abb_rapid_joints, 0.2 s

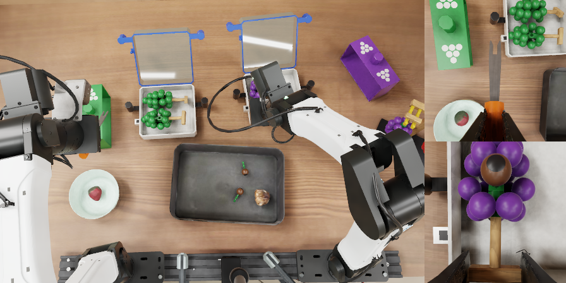R joints 25 107 63 -24 7 17, 377 -99 47, 38 5 -92, 10 -99 -1, 36. L joints 11 71 70 -69 11 10, 261 275 231, 36 -12 -92, -2 -99 12, 15. Camera 28 34 902, 30 0 -95, -2 -100 -1
T_ROB_R: MoveAbsJ [24.5,107.2,62.8,-23.7,6.6,17.3], vmax, fine, tool0;
T_ROB_R: g_MoveTo 35.9;
T_ROB_L: MoveAbsJ [10.6,70.7,69.9,-69.2,10.6,9.8], vmax, fine, tool0;
T_ROB_L: g_MoveTo 14.5;

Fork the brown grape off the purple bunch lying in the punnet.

T_ROB_R: MoveAbsJ [24.7,107.4,62.9,-24.0,6.9,17.4], vmax, fine, tool0;
T_ROB_R: g_MoveTo 33.7;
T_ROB_L: g_MoveTo 0.0;
